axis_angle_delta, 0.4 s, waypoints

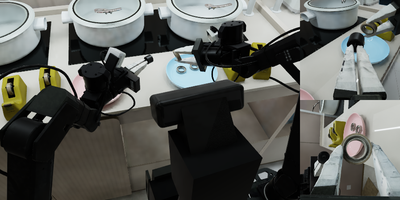R 438 -163 152, 65 70 -31, 0 -41 -91, 40. L 409 -33 174, 55 -84 0, -84 -55 0, 4. Camera -124 101 658, 61 -18 -77, -28 -96 0

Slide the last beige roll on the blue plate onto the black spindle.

right position: -0.8 5.4 2.0; rotation: 1.00 0.04 0.07 20.0; gripper: 0.0
left rotation: -0.54 -0.82 0.17 0.1; gripper: 0.0
